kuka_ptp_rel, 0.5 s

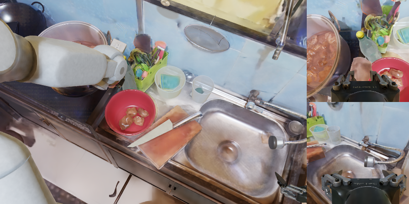R joints -122 73 72 135 20 -33 -39, 294 -341 186, 77 22 -60, 27 -96 0, 102. L joints 112 67 -41 -106 -149 20 -22, 533 276 215, 38 14 -91, -23 -94 -24, 39. Camera 81 74 1007, 44 5 -90, 12 -99 0

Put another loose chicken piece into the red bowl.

L: PTP_REL {A1 8.59, A2 0.20, A3 -4.20, A4 -0.89, A5 1.00, A6 -4.27, A7 -6.30}
L: GRIP(33.1)
